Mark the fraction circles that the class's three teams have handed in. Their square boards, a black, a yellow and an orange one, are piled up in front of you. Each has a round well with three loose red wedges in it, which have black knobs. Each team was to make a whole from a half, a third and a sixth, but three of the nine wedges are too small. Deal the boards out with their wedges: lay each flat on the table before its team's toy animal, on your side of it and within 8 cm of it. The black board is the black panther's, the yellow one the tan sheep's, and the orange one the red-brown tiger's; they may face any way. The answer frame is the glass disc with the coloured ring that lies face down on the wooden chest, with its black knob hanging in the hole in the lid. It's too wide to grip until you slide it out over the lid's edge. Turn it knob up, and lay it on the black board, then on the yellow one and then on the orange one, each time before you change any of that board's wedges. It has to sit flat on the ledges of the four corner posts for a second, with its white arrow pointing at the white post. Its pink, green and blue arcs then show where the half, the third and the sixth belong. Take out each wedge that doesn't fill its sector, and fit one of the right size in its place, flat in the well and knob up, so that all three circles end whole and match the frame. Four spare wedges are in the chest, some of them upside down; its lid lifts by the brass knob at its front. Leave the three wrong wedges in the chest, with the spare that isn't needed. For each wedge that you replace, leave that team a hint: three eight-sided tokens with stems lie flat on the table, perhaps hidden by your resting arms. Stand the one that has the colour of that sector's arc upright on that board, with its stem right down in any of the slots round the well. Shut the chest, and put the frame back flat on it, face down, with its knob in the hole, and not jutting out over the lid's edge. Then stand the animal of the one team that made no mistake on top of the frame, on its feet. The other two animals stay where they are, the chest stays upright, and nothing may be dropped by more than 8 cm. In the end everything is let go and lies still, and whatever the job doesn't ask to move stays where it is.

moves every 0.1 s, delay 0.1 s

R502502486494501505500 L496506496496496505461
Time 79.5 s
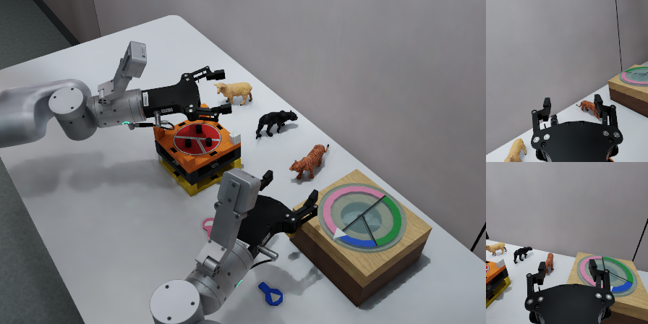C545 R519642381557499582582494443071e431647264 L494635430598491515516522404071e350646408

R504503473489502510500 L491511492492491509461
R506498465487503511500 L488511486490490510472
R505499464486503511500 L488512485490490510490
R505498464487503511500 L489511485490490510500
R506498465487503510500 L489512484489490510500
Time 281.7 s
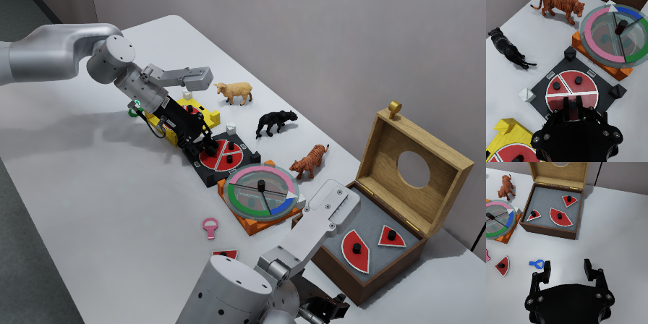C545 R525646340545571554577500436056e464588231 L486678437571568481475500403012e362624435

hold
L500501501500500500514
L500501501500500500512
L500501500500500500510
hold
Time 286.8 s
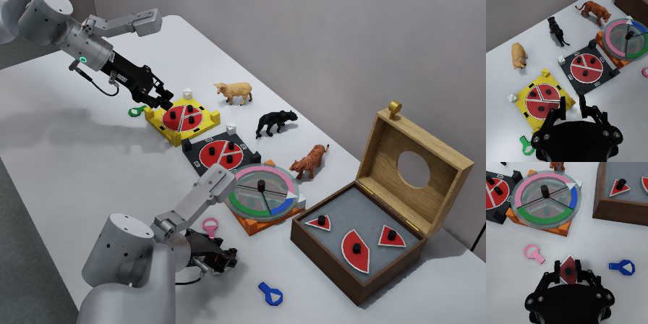C545 R493676376546570554576500435024e469623261 L464655448572569503505500400022e339619438

R501509498
R500505499
R499502499
hold
hold
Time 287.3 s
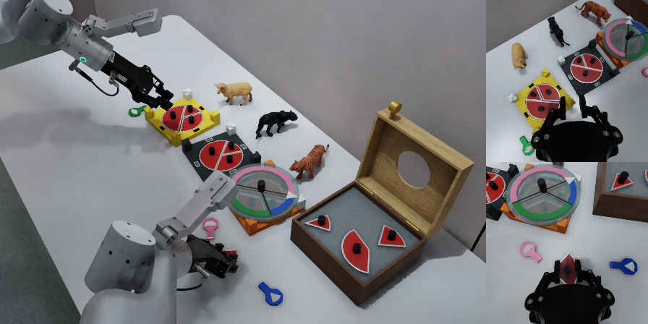C545 R493679375546570554576500435024e468623260 L464655448572569503505500400022e339619438

R499500500500499500475
R499500500500499500475
R500500500500500500485
R500500500500500500489
R500500500500500500489
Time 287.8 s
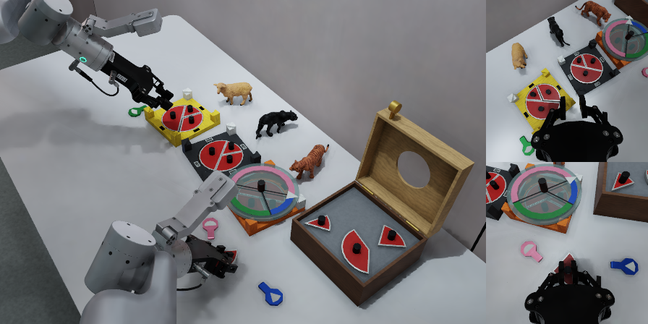C545 R493679375546570554576500435011e468623260 L464655448572569503505500400022e339619438

R500500500500500500489
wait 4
R500497501
R500495501
R501490502
R503487502
R503473501
R503462499
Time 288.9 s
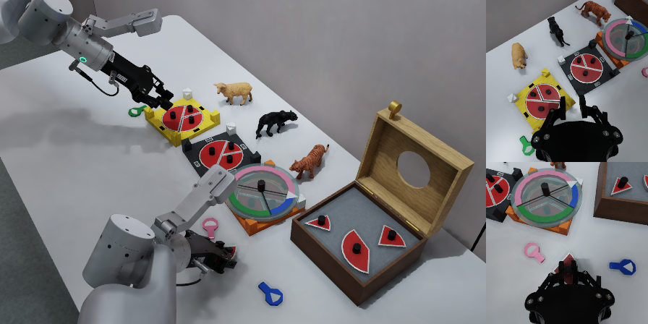C545 R493675375545571554576500435011e469622261 L464655448572569503505500400022e339619438

R515453505501499499490
R527453509501498499490
R538466510501498498490
R541482510
R540493509500499499490
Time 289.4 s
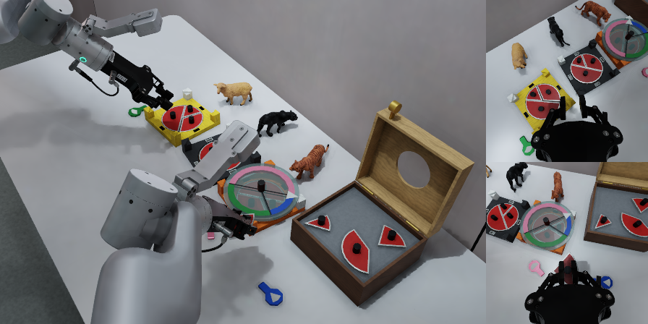C545 R502658378543571555578500438011e474616262 L464655448572569503505500400022e339619438

R539494511
R539497510500498500490
R539498510
R526498505e502501509
R523499507500499500490e502501510
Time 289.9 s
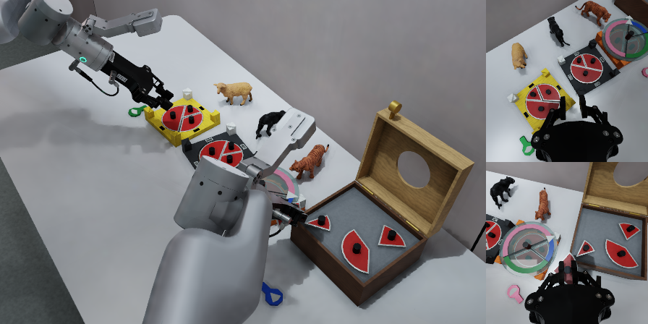C545 R520656383542571557580500440011e478613267 L464655448572569503505500400022e339619438

R528500510501497500490
R539499509
R524500505
R523502506500499500490
R527505509
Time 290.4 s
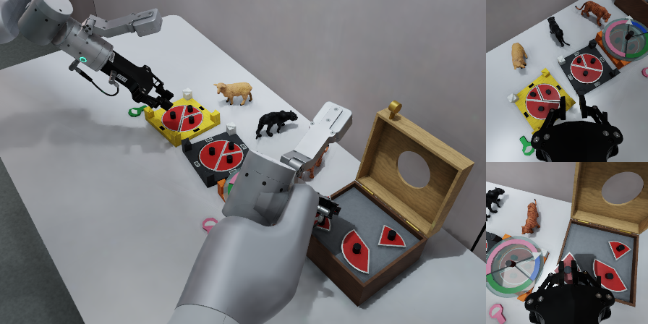C545 R532657386540570558582500443012e480611273 L464655448572569503505500400022e339619438

R533504507500499500490
R522503506
R516507503
R510511504
R508513502
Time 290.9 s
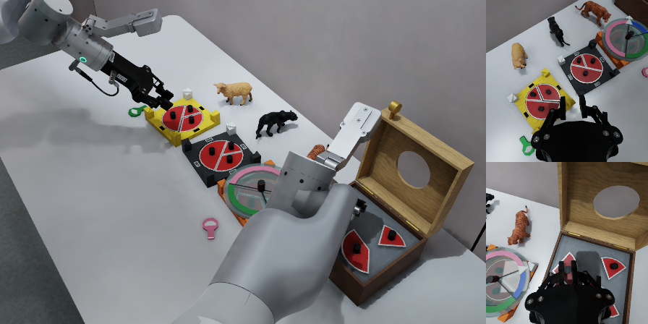C545 R543660389539570559583500445012e482609279 L464655448572569503505500400022e339619438

R506510502500499500490
R505508502
R504503502
R501503501
R500505501
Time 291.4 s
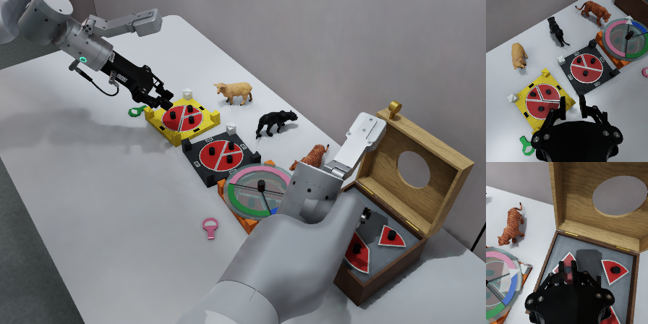C545 R545664390538571559584500445012e482609281 L464655448572569503505500400022e339619438

R499506500
R499507500
R501506502
R501505502
R500502501
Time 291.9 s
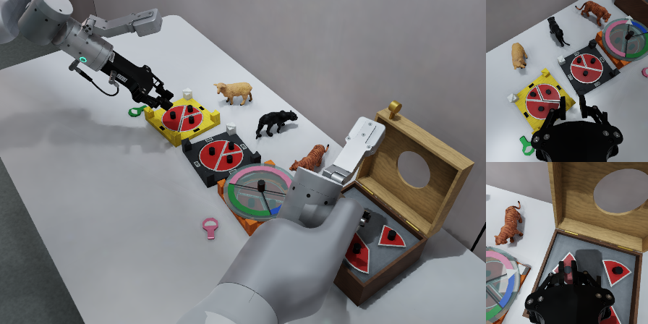C545 R545666390539570560584500445012e481610281 L464655448572569503505500400022e339619438

R500500501500500500514
R500500501500500500513
R500500501500500500511
hold
hold
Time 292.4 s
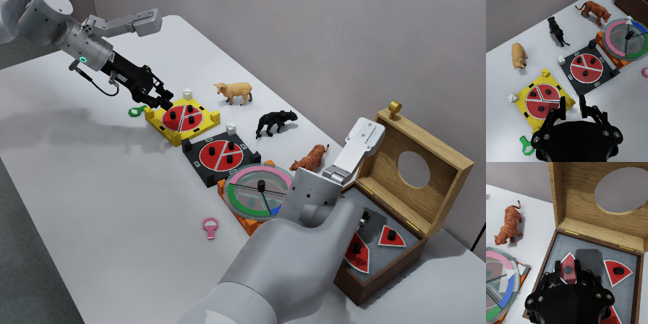C545 R545667390539571560584500445023e481610282 L464655448572569503505500400022e339619438

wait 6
R501492500
R502485501
R504470505503503497500
R505462506505506495500
R506457511508508493500
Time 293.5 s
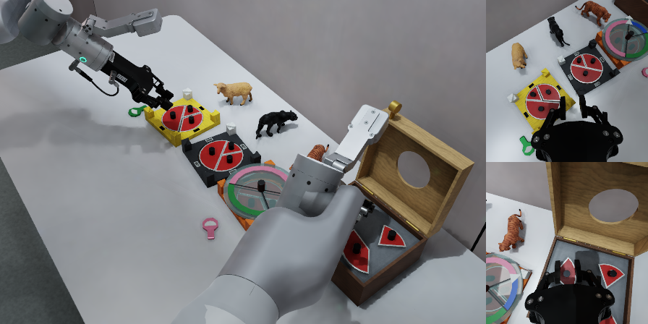C545 R547659391542568559582499443023e482609282 L464655448572569503505500400022e339619438

R509457513510509492500
R508458515511510491506
R507459516511510491506
R506460517510510491505
R509459516510510491500e495510520
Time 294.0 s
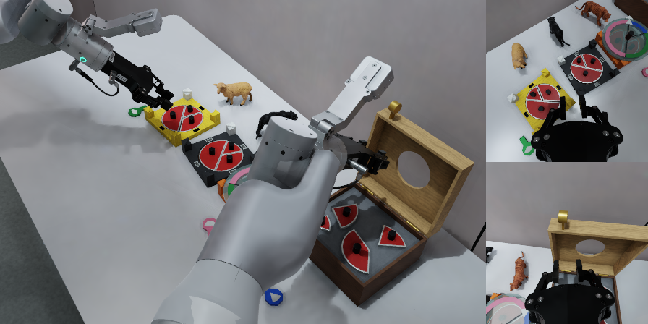C545 R552637397563550560570498428028e481611284 L464655448572569503505500400022e339619438

R507463515509509492500e495509520
R507468512509509494500
R504483507505505497500
R501494503
R502500498
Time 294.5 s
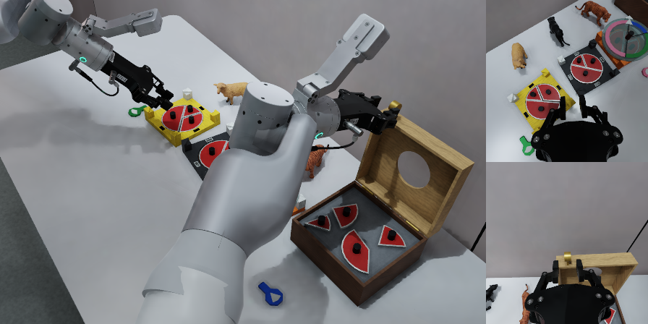C545 R555623403575535556560500420029e479614292 L464655448572569503505500400022e339619438

hold
hold
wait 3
R505503504
R509505507
R509505509
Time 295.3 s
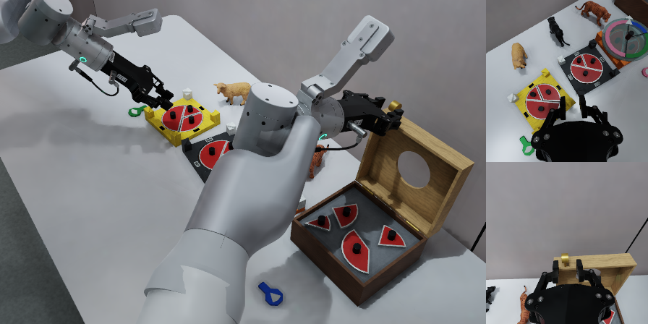C545 R557624404575535556559500420029e479613293 L464655448572569503505500400022e339619438

R506503507
R505502506
R504502506
R504502506
R504502506
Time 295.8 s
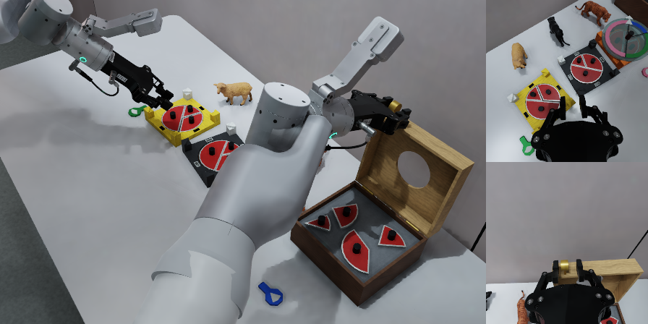C545 R561625406575535556559500420029e479612296 L464655448572569503505500400022e339619438

R503502506
R503502506
R501501504
R499500502
R498499502
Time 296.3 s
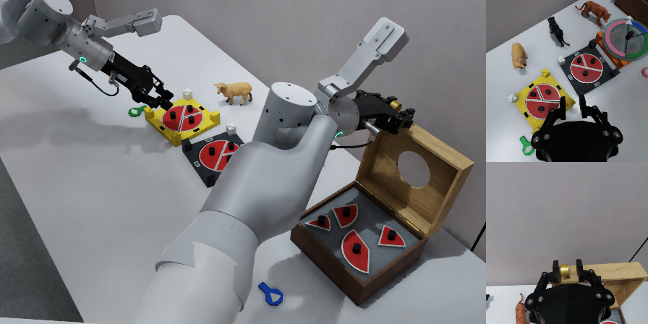C545 R563626407575535556559500419029e479611299 L464655448572569503505500400022e339619438

R498499502
R498499502500499499470
R498499502500499499470
R499500501500500500481
R501500500500500500488
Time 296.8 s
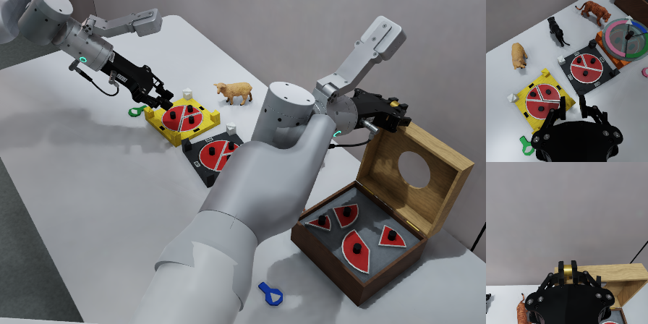C545 R562626408575534556560500420012e479611298 L464655448572569503505500400022e339619438

R501500500500500500488
R501501500500500500488
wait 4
R490499491499500501490
R479498484
R472500479499500502490
R470503477498500502490
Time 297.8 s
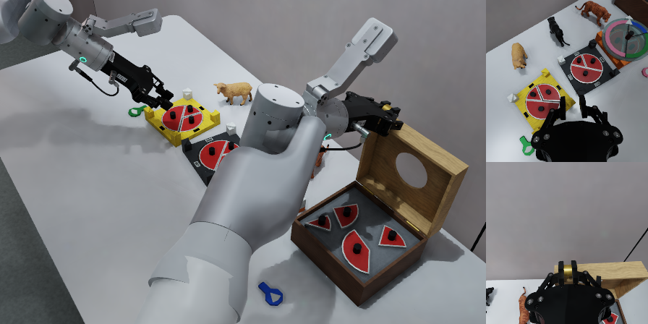C545 R557625404575536556560500420012e479613294 L464655448572569503505500400022e339619438

R478503483
R478506483499500501490
R474509480499500502490
R479508484
R480511485499500502490
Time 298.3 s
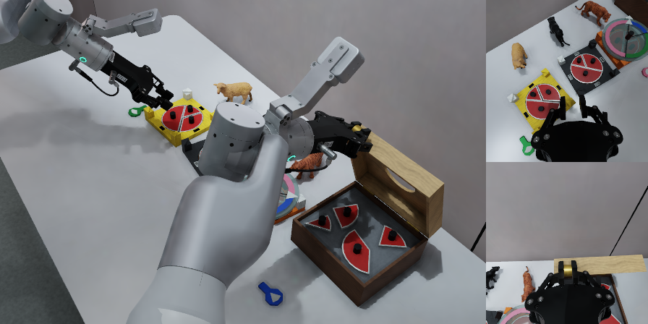C545 R545628395574539555560500420012e477618283 L464655448572569503505500400022e339619438

R476515482
R480513485499500501490e490512485
R481516486499500502490e489512486
R479520484498500502490
R482517487
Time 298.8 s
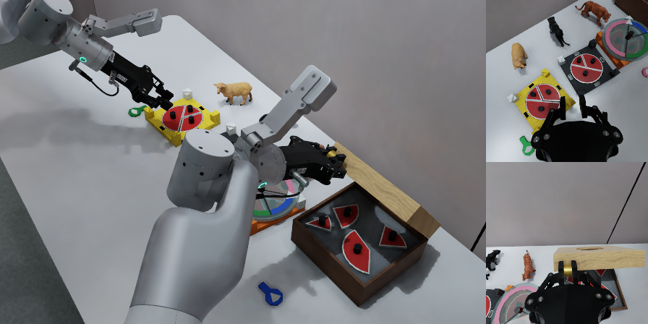C545 R535635388573542554560500420012e473623275 L464655448572569503505500400022e339619438

R484520488499500501490
R483524487499500502490
R485521489
R487523490499500501490
R487527490499500501490
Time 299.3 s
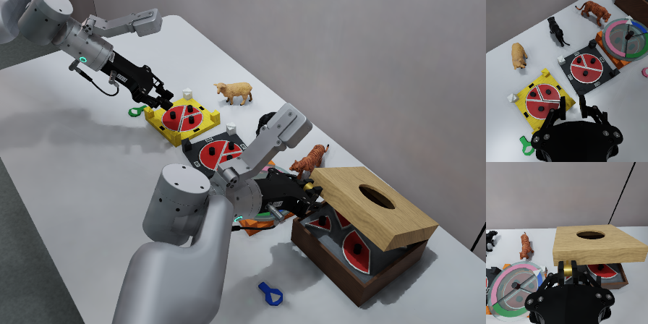C545 R527646382572546553560500420012e469626269 L464655448572569503505500400022e339619438

R488526492
R492522495499500502490
R494521496
R495521496499500501490
R495517497
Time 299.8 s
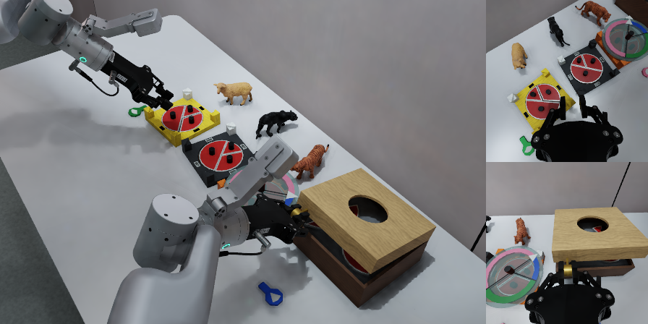C545 R523658379571548552559500420012e466628265 L464655448572569503505500400022e339619438

R497511498
R497510499499500501490
R498509499
R498509500
R498508500e494505500
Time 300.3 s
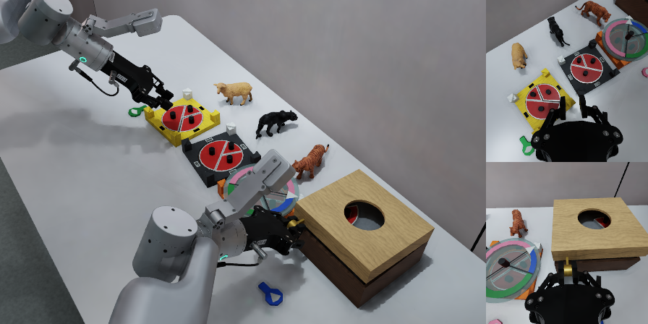C545 R522663378570549552559500420012e465629265 L464655448572569503505500400022e339619438

R498508500
R498507500500499501490
R498505500
R499502500
hold
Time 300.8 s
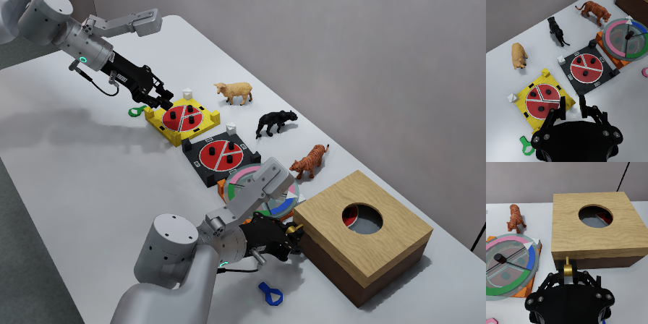C545 R522667378570550552560500420012e463630265 L464655448572569503505500400022e339619438

R499500500500500500518
R499500500500500500518
R499500500500500500516
R499500501500500500505
hold
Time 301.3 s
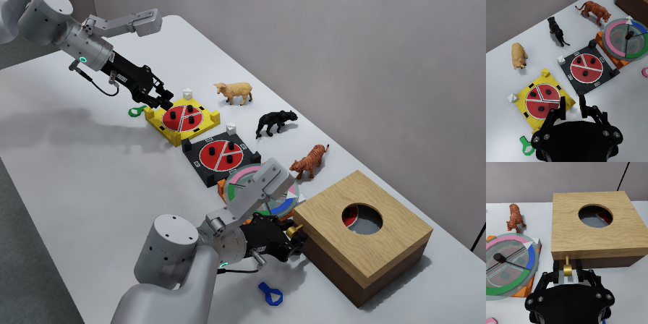C545 R522667378570550552560500420029e463630265 L464655448572569503505500400022e339619438

hold
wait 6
R500494500 L498486503500499500517
R501488501 L496471505500497499517
R502486502 L498467506501497498512
R503475494500499501500 L489472514501491497500e489493502
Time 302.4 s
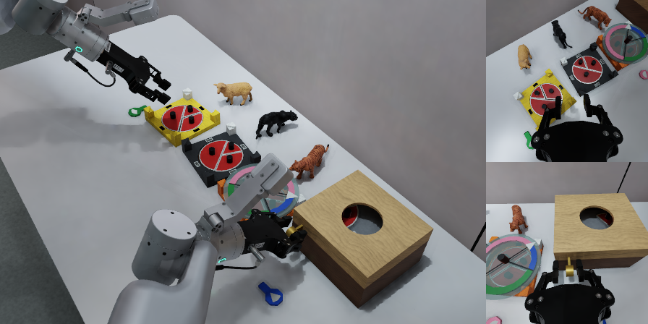C545 R522665378570550552560499420029e464630264 L463649449572569505507500400037e338618439

R501465487499498502500 L480474523502484496500e480494499
R505463477498497502500 L476485525502484497500
R504474471497496503500 L479496518501487497500
R506480468496496503500 L481502516501488498500
R504486468496495504500 L478503519501485498500e479492497
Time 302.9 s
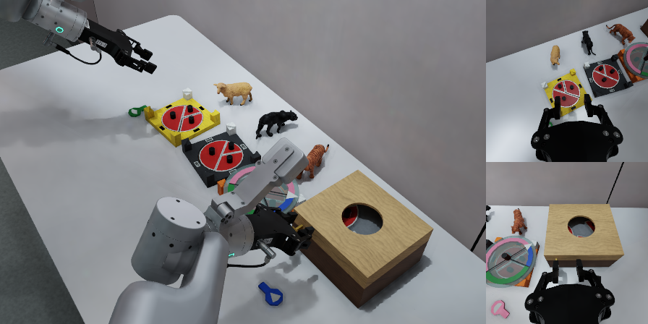C545 R522652369564556553564500423029e467622256 L455639460573564525531501405038e331618437

R504490465496494504500 L475503523501483496500e477491497
R504495477497497502500 L472511525502483497500
R503497491 L473518523501483498500
L482517513500489499500
L489523507499493499500
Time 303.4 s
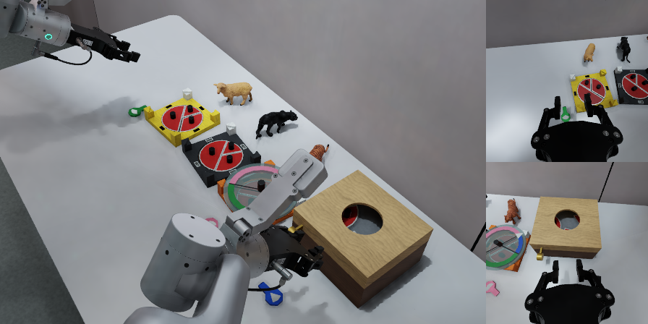C545 R524649359558561553568499427029e467613246 L443642472566559547557501418038e322617434

L491531507500494499500
L490541507500494500500
L493529502499497501500
L496529499
L499530500
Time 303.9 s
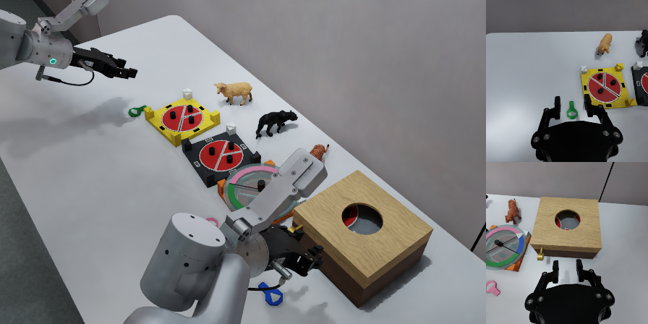C545 R524649359558561554568499427029e467613246 L440654475563557553564501423038e320621430

L498535499
L498529499
L499517499
L499515498
L500514499
